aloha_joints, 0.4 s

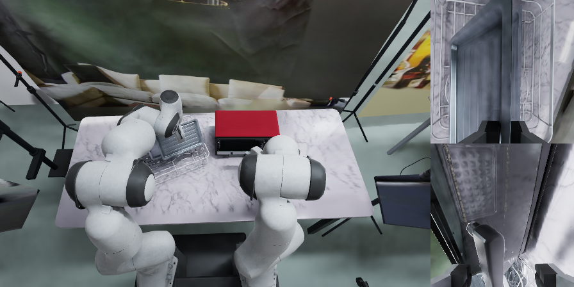R joints 29 10 -42 -159 126 114 -15, 428 -213 138, 75 56 -35, -43 0 -90, 54. L joints 10 9 -20 -127 14 142 -88, 562 134 237, 15 8 -99, 91 38 17, 7. Camera -113 -40 1241, 50 -2 -87, -4 -100 0
[0.179, 0.149, -0.349, -2.216, 0.251, 2.477, -1.543, 0.08, 0.505, 0.172, -0.731, -2.783, 2.193, 1.983, -0.254, 0.70]

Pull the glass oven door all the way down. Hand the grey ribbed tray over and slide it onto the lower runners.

[0.197, 0.069, -0.365, -2.128, 0.064, 2.237, -1.386, 0.00, 0.593, -0.003, -0.668, -2.703, 2.180, 2.492, 0.045, 0.69]
